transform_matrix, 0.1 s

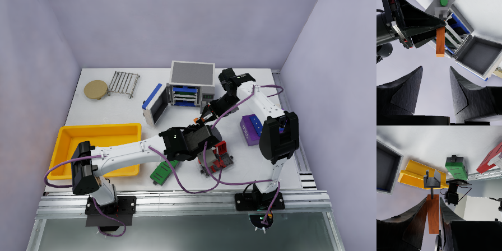R 306 -79 166, -9 52 -85, -85 -48 -21, 18. L 240 -44 243, 69 -30 -66, -26 75 -61, 46. Camera -168 7 956, 49 -2 -87, -3 -100 1
right matrix: 0.519 -0.850 -0.089 0.306 -0.703 -0.484 0.521 -0.079 -0.486 -0.208 -0.849 0.166; gripper: 0.018
left matrix: -0.678 -0.263 0.686 0.240 -0.592 0.749 -0.299 -0.044 -0.435 -0.609 -0.663 0.243; gripper: 0.046

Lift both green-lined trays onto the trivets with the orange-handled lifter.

right gripper: 0.000
left matrix: -0.687 -0.251 0.682 0.253 -0.590 0.741 -0.322 -0.053 -0.424 -0.623 -0.657 0.230; gripper: 0.047
